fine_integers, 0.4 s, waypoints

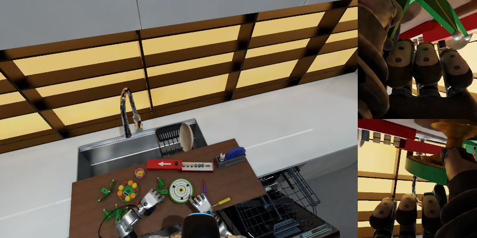R 210 4 73, 56 58 -58, -39 -44 -81, 40, tips 10 -80 146, 8 -132 145, 12 -90 92, 28 -90 92, 44 -95 87. L 215 170 61, 37 -25 -89, 57 -70 43, 4, tips -4 105 129, -7 119 130, 0 97 84, 14 99 85, 28 102 82. Camera -56 61 1038, 63 1 -78, 1 -100 -1
20969,393,7314,-20775,8098,-4409,3987,1018,-8025,14648,842,-13222,14459,1168,-9041,9225,2806,-9019,9229,4380,-9455,8727,21514,17007,6073,25693,9492,3775,378,-423,10466,12948,-697,11934,12950,16,9704,8415,1361,9863,8472,2837,10170,8185

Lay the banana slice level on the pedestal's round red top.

20138,-588,8298,-20695,8141,-4447,4412,1026,-8048,14642,850,-13185,14452,1167,-9043,9219,2806,-9019,9229,4380,-9455,8727,21516,17001,6096,25693,9491,3776,0,-423,10462,12951,-695,11919,12941,16,9704,8414,1361,9863,8472,2837,10170,8184
